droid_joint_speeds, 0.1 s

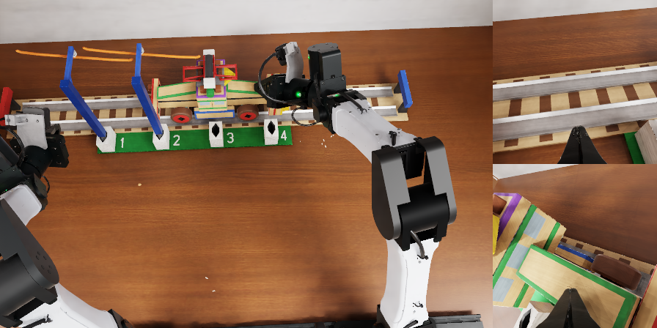R joints 13 126 88 0 -39 16, 532 -25 111, 46 74 -49, 44 -67 -60, 0. L joints 32 110 54 21 32 21, 452 425 95, 88 -9 -47, -11 -99 0, 0. Camera 29 22 899, 37 -1 -93, -4 -100 0

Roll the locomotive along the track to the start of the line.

[0.17, 0.13, 0.12, 0.15, 0.02, 0.15, 1.00, 0.00, 0.00, 0.00, 0.00, 0.00, 0.00, 1.00]
